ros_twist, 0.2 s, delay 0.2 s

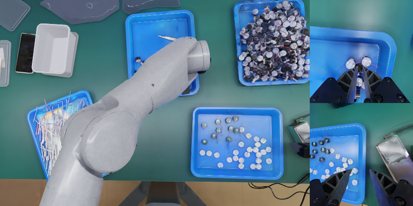R 231 -435 100, 18 25 -95, -2 -97 -26, 34. L 463 -57 38, 0 2 -100, -99 -15 0, 9. Camera 301 0 851, 9 4 -100, 0 -100 -4

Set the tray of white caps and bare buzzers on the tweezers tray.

right_twist: {linear: {x: 0.000, y: 0.000, z: 0.000}, angular: {x: 0.00, y: 0.00, z: 0.00}}
right_gripper: {position: 0.034}
left_twist: {linear: {x: -0.018, y: 0.014, z: 0.166}, angular: {x: -0.03, y: -0.03, z: 0.43}}
left_gripper: {position: 0.017}
